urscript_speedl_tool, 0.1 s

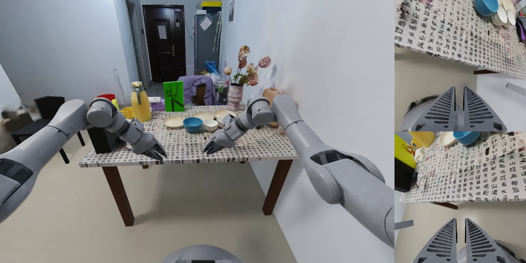R 48 481 629, -53 79 32, 85 50 16, 19. L -162 485 591, 44 83 33, 85 -51 15, 19. Base. Camera 604, 0 51 86, 100 0 0

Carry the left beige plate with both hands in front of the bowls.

speedl(in_tool([0.011, 0.002, -0.008, 0.00, 0.00, 0.00]), a=5) # right
rq_move(216) # right
speedl(in_tool([0.010, -0.002, -0.014, 0.02, 0.02, 0.01]), a=5) # left
rq_move(214) # left
set_base([0.000, 0.000, 0.00])
